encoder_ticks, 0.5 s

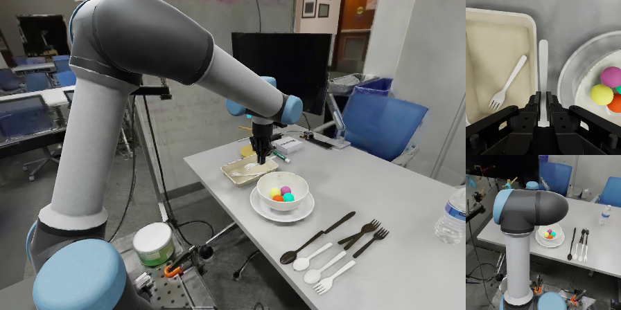R joints -166 -61 92 -118 -89 14, 583 281 116, -5 0 -100, 0 -100 0, 7. Camera 94 -324 575, 45 75 -49, 84 -54 -5
154,1358,3092,700,1032,2202,7

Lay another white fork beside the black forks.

151,1352,3096,699,1031,2199,0
